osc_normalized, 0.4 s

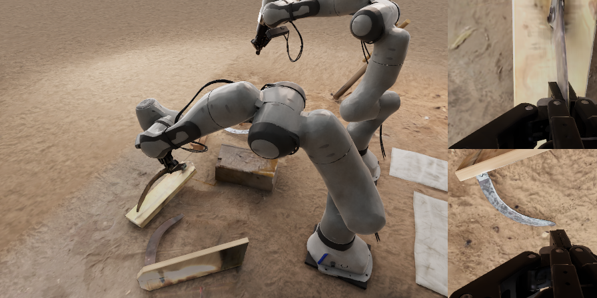R 589 -499 381, 23 -12 -97, 46 89 0, 0. L 671 257 132, -7 -10 -99, -97 23 4, 5. Camera 110 861 943, 34 -67 -66, -89 -45 -1

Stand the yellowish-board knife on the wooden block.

[0.000, 0.000, 0.000, 0.000, 0.000, 0.000, 0.99, 0.023, 0.103, 0.331, -0.410, 0.102, 0.003, 1.00]
